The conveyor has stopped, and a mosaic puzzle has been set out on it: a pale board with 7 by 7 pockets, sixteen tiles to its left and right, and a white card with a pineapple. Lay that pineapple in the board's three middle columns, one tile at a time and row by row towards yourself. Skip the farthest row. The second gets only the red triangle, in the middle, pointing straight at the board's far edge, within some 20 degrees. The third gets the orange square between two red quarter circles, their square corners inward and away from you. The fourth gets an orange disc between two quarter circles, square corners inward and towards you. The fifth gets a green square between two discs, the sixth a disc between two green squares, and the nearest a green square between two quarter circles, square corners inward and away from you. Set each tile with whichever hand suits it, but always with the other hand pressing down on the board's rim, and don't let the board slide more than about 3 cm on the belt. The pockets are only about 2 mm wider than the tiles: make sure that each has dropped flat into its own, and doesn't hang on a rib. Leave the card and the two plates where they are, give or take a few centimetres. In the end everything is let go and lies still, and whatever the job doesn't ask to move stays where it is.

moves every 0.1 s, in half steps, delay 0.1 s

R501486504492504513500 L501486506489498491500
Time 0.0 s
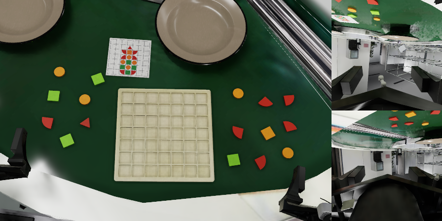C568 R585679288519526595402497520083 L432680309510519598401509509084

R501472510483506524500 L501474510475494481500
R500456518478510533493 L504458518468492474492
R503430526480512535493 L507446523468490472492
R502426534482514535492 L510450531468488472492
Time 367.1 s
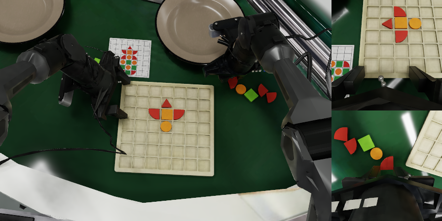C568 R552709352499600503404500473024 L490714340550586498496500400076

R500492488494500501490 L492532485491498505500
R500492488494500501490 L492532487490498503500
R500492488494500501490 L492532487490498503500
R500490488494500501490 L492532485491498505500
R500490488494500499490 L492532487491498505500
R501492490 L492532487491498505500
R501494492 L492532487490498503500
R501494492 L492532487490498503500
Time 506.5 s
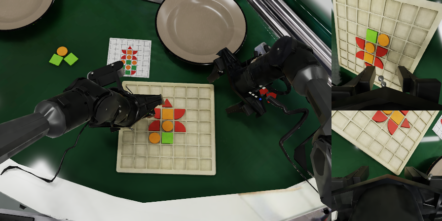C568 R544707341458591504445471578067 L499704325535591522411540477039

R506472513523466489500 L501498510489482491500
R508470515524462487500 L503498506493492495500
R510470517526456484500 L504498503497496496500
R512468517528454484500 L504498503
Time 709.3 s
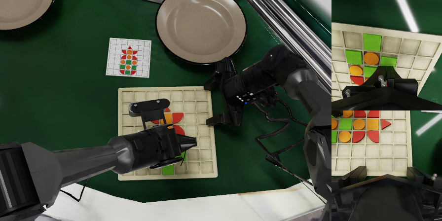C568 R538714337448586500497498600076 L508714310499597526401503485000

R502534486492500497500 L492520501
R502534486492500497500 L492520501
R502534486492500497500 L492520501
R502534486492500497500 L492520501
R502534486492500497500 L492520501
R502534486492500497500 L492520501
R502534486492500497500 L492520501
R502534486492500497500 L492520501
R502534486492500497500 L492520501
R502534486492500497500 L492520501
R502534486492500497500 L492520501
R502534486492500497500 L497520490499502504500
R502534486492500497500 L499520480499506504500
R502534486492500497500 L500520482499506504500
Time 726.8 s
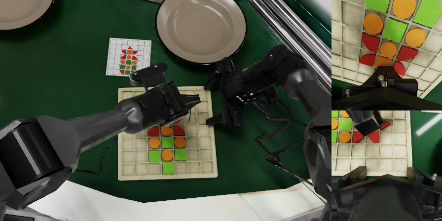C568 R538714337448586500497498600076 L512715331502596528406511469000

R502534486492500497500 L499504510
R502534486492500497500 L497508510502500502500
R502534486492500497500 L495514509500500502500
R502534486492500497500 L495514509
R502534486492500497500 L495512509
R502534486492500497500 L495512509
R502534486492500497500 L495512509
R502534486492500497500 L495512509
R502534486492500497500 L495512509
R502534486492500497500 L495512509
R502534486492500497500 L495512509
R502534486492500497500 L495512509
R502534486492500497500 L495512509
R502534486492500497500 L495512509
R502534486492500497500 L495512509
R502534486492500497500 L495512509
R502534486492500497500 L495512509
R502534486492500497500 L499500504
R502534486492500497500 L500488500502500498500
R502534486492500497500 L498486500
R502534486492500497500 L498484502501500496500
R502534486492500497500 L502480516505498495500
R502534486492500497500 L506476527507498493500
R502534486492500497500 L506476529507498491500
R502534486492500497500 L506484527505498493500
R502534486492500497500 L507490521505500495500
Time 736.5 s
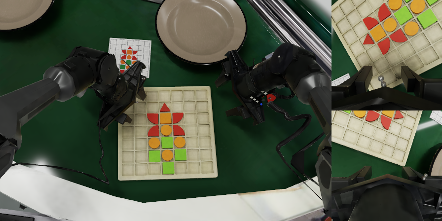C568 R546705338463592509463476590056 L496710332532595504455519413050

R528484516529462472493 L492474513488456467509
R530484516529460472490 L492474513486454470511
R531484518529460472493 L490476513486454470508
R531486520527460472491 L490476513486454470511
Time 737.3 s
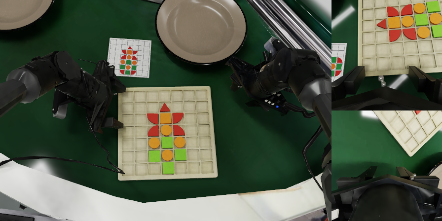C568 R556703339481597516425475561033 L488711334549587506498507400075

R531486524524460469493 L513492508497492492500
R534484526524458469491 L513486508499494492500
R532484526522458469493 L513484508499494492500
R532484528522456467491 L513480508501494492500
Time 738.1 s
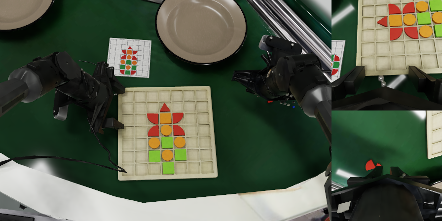C568 R566702340499597523403493525011 L488713334548587505500505400075

R518484528517470478500 L513478508501494492500
R518484528517470478494 L511480509501494492500
R518484528517470478494 L509484507501496494500
R518484528515470478500 L507484507501496496500
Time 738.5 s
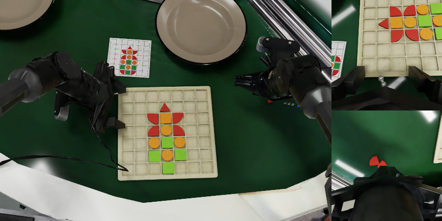C568 R569702340504597525401501512000 L489713334550587505501505400075

R514482526516474482500 L505486507
R507482525515480488500 L507486505
R503484526513488492500 L505486505
R501484524513490494500 L505486505
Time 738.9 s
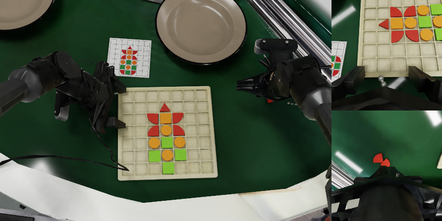C568 R571702340507596526400507503000 L489712334550587505502505400075

R501484524513492494500 L505486505
R501484524513492494500 L505486505
R501484524513492494500 L507486505
R501484524514494496500 L505488505
R501484524514494496500 L505490505
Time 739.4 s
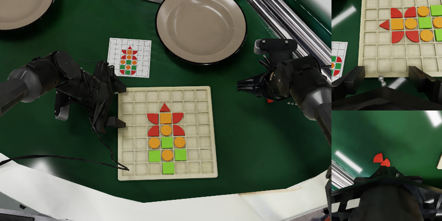C568 R571702341508596527400507502000 L489712334550586505502505400075

R501486520512494496500 L504492503
R500488516510494497500 L504492503
R500490516510494497500 L504492503
R500490516510496497500 L504492503
R500490516508496497500 L502492502
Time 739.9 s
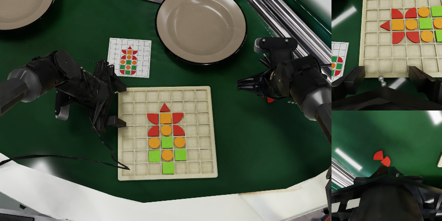C568 R571702342508596529400508501000 L489712334550586506503505400075

R500490516508496497500 L502494502
R500488514508496497500 L504494501
R500488516508496497500 L502494502
R500490516508496497500 L502494502
R500490514508496497500 L502494502
R500490514508496497500 L504494501
R500490516508496497500 L504494501
R500490516508496497500 L502494502
R500490514508496497500 L502494502
R500490514508496497500 L502494502
R500506516504496497500 L502494502
R500522516499496496500 L502496502
R500520516 L502496502
R498522516499496496500
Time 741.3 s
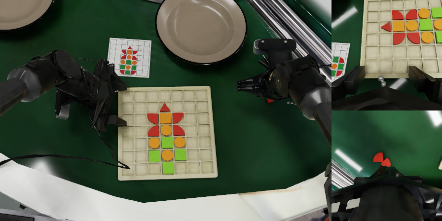C568 R571704341508596527400508501000 L489711335551586506503506400075

R498520518
R499520520502496498500
R499518520502496498500
R499514520
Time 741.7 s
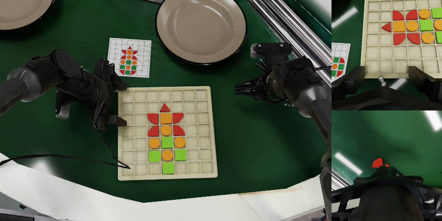C568 R571709341509597523400509500000 L490711335551586506503506400075

R499510520504496497500
R497510521504496497500
R497510521502496498500
R497508521
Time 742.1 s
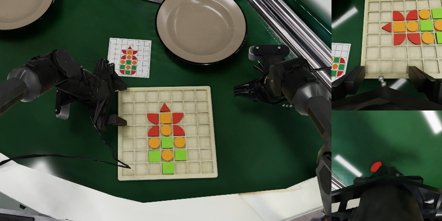C568 R571712341509598520400509500000 L490711335551586507503506400075

R498502518506496497500
R498496516506496497500
R498494516506496497500
R498494516506496497500
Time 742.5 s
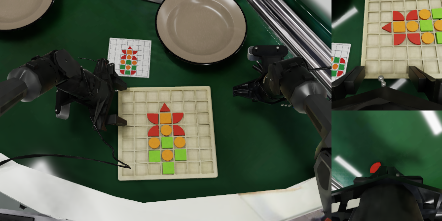C568 R571713341509598519400509500000 L490711335551586506503506400075

R498494516506496497500
R498494516506496497500
R498494514506496497500
R498496512506496499500
R499496510
R499498508
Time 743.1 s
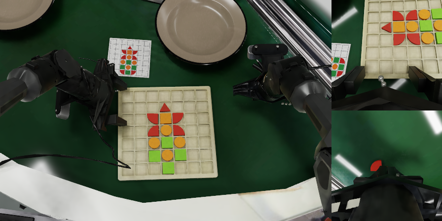C568 R571713342510597521401510499000 L490711335551586506503506400075

R497498506
R497498506
R497498506
R497498506
R497498504
R497498506
R499498504
R499498504
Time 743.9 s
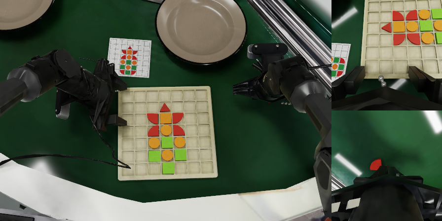C568 R571713343509597521400510499000 L490711335551586506503506400075

R499498504
R499498504
R499498504
R499498504
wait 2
R498508502498500500500
R498518502496500499500
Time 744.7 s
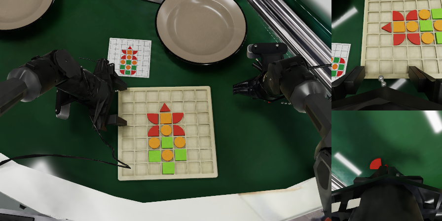C568 R571713343509597522401510498000 L490711335551586506503506400075

R498524498494500499500
R499526494492500499500
R501522494494500499500
R501518492
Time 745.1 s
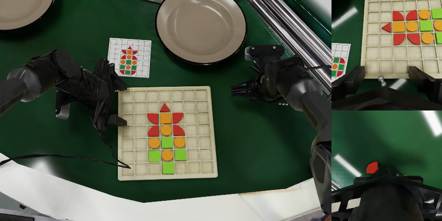C568 R571716343510598520401510498000 L490711335551586506503506400075

R506516499496502501500
R511514507496504501500
R514514512498504500500
R518514514498506500500
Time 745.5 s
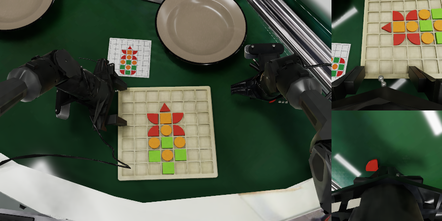C568 R571716345509597520401510498000 L490711335551586506503506400075

R522512513498508500500
R524512513498508500500
R521512505498508500500
R516512498496506501500
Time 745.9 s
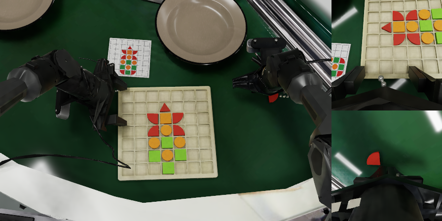C568 R572716349510597522401510499000 L490711335551586506503506400075

R509500489498504500500
R502486484500502500500
R502462484506502501500
R502438486512502502500
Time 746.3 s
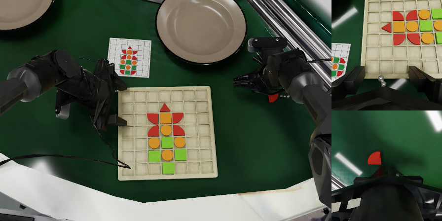C568 R573715348510597522400510500000 L490711335551586506503506400075

R503410492520502501500
R503394496525502503500
R503426496518502502500
R503462494508502501500
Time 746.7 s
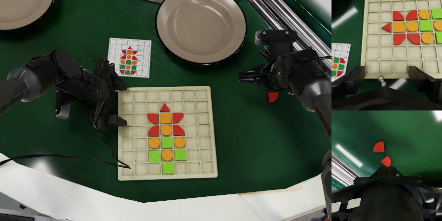C568 R572701348509594533400509501000 L490711335551586506503506400075

R505492491
R505500493
R505500493
R503500494
R505500493
R505500493
R503500494
R505500493
R505500493
R505500493
R503500494
R506500499495516507514
R507500505492530513508 L500500498
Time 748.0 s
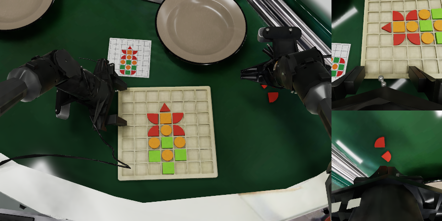C568 R572699348509593535400509501002 L490711335551586506503506400075

R510502511490542517509
R510506515489548522500
R510510515487548520510
R510512513485548520507
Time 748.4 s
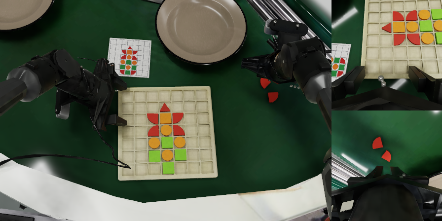C568 R573699350507596529402502520014 L490711335551586507503506400075

R510514511485548520510
R510516511485548520508
R509518509484546518511
R509516507484540516507
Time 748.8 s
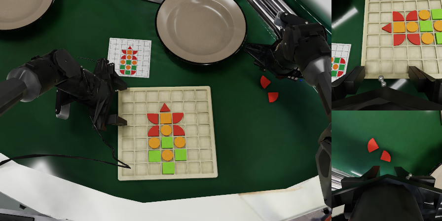C568 R574702353504598520410495544027 L490710335551586507503506400075

R506512503486534514500
R506510501487530512507
R506510501487528510507
R506510501487528510500
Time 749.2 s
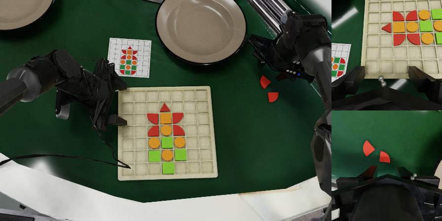C568 R574705355501599513420493559037 L490711335551586507503506400075

R506508499489526510500
R505502495491518507500
R503496492495512505500
R503492492496506503500
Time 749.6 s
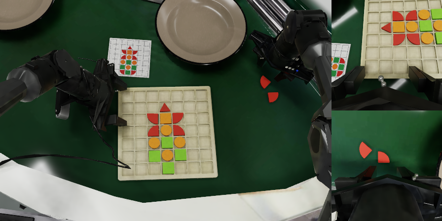C568 R575707357499600509426493567038 L490711335551586506503506400075

R503490492496506503500
R503490492496504503500
R503490492
R503492490496504503500
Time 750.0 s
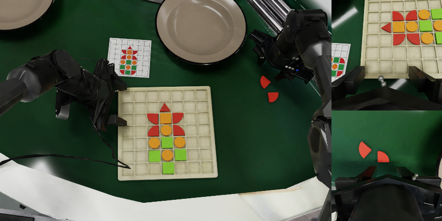C568 R575707357499600509427493568038 L490711335551586506503506400075

R503492492496504503500
R503492492496504503500
R503492490
R503492490496504503500
R503492490
R503492490
R502506488492504503500 L498508500
R502520486490504501500 L498516500496500501500
R502532488490504501500 L498522502494500503500
R500540488488502502500 L498526502492500503500
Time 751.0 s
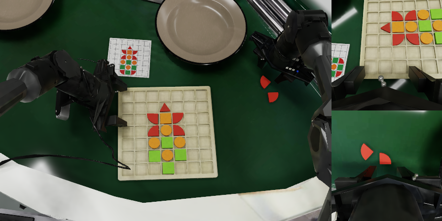C568 R575709356499600506427495569038 L490711334551586506503505400075

R501538490490502501500 L496526501492498503500
R501532492492502501500 L496524499494500503500
R501526494492502501500 L496522497494500503500
R501522492492502501500 L496520497494500503500
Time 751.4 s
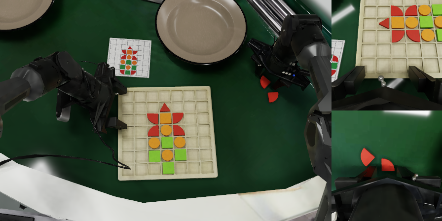C568 R575715354499600501427498569038 L489714334550586504503502400075

R501516494494502501500 L495522495495500505500
R501512494 L495526493493500505500
R501516492494502501500 L493530491491498505500
R501516490494502501474 L493530491491498505500
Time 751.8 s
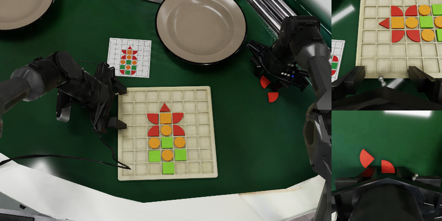C568 R575716354498600500428499569038 L489714334550586504503502400075

R500518486494502501474 L493530491491498505500
R502518486494502499486 L493528491491498505500
R502520484492502499489 L493528491491498505500
R502522482490502499489 L493530493491498505500
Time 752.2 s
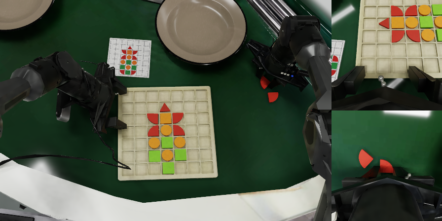C568 R575716355498600500428498569024 L489714334550586503503502400075

R502524482490500499489 L493530491491498505500
R502524484492500499490 L493530491491498505500
R502524484492500499490 L493530491491500505500
R502524484492502499490 L493528491491500505500
R502524482492502499490 L493528491491498505500
R502524482490502499490 L493530491491498505500
R502524482490500499490 L493530491491500505500
R502524482490500499490 L493530491491500505500
R502524484492500499490 L493530491491500505500
R502524484492502499490 L493530491491500505500
R502524484492502499490 L493530491491500505500
R502524482492502499490 L493530491491500505500
R502524482490500499490 L492530489491500505500
R502524482490500499490 L492530489491500505500
R501496490498500500490 L492532489491500505500
R500468502508500499490 L490534487489500506500
R500460500508500499490 L492534487489500506500
R500454500510500501490 L492534487491500505500
R485464496506486499490 L492534487491500505500
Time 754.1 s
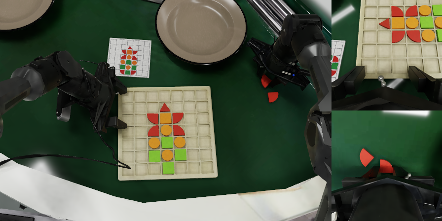C568 R575713355498600503428497569024 L490714334550586503503502400075

R468474490502470498490 L490534487491500505500
R456482488500458498490 L492534487491500505500
R448484485497452496490 L492534487489500506500
R446486485497450496490 L490534487489498506500
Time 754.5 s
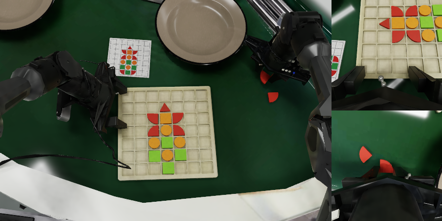C568 R572709355498600505419495558024 L490714334550586503503502400075

R446488485497450496490 L492534487489498506500
R448490485497450496490 L492534487489500506500
R448490485498450498490 L492534487489498506500
R464492487498466498490 L492534487489498506500
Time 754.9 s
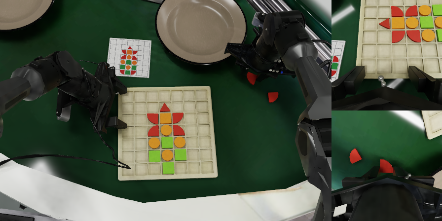C568 R563709354498600504406497534024 L490714334550586503503502400075

R466492488498468498490 L492534487489498506500
R468494488498470498490 L490534487489498506500
R466494488496468499490 L490534487489498506500
R475494491498478500490 L492534487489498506500
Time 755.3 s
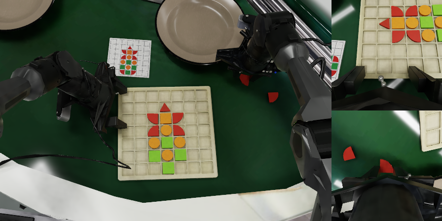C568 R559709353499600503402498517024 L490714334550586503503502400075

R477494491498482500490 L492534487489498506500
R475496493498482500490 L490534487489498506500
R477496493498480500490 L490534487489498506500
R475498493498480498490 L492534487489500506500
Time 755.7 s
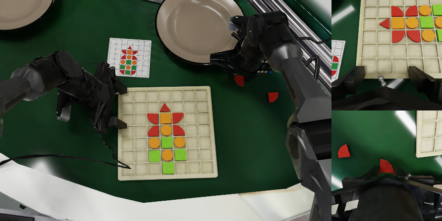C568 R556708352499600502400499507024 L490714334550586503503502400075

R475498491498480498490 L492534487489498506500
R479498493498484500490 L492534487489498506500
R485500494496488501490 L490534487489498506500
R491500495496494501490 L490534487489498506500
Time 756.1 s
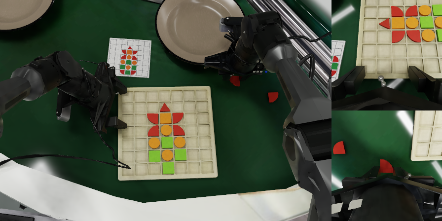C568 R553708351499600502400499498024 L490714334550586503503502400075

R493500495 L492534487489498506500
R493500493 L492534487489498506500
R493498495 L492534487489498506500
R493498495 L492534487489498506500
R493498495 L492534487489498506500
R493498493 L490534487489498506500
R493500493 L490534487489498506500
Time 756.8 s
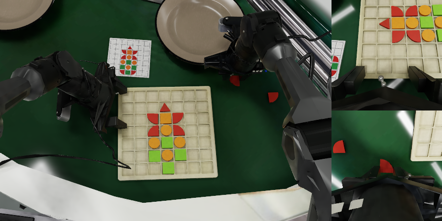C568 R553708351499600502400499497024 L490714334550586503503502400075

R493500495 L492534487489498506500
R493500495 L492534487489498506500
R493500495 L492534487489498506500
R495500495 L492534487489498506500
R496500497 L490534487489498506500
R496500497 L490534487491498505500
R495500495 L492534487489498506500
R495498495 L492534487489500506500
R496498497 L492534487491500505500
R496500497 L490534487489498506500
R475496475503500496490 L490534487489500506500
R453494454507504491490 L492534487489500506500
R438492440511508489490 L492534487491498505500
